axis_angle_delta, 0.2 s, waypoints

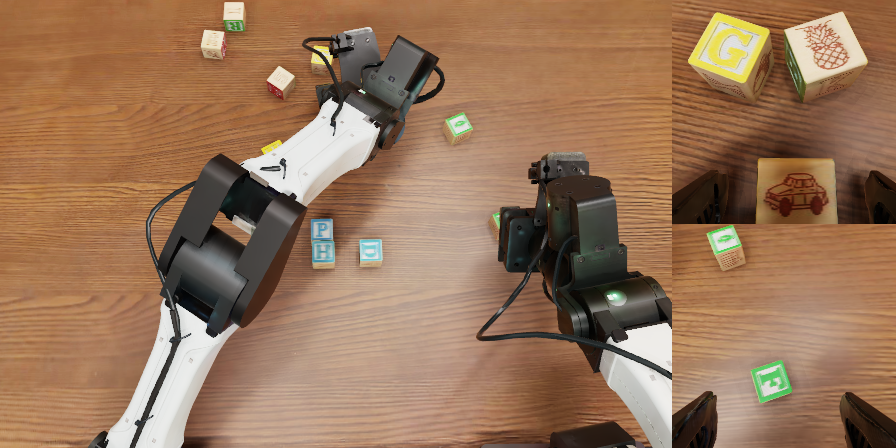R 297 -217 115, 64 0 -77, 1 -100 0, 61. L 516 -11 22, 63 13 -77, 21 -98 0, 61. Camera 33 25 893, 31 -1 -95, -2 -100 0

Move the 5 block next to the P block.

right position: 0.0 0.0 0.0; gripper: 6.2
left position: 0.0 0.0 -0.1; rotation: -0.04 -0.05 1.00 0.4; gripper: 2.1
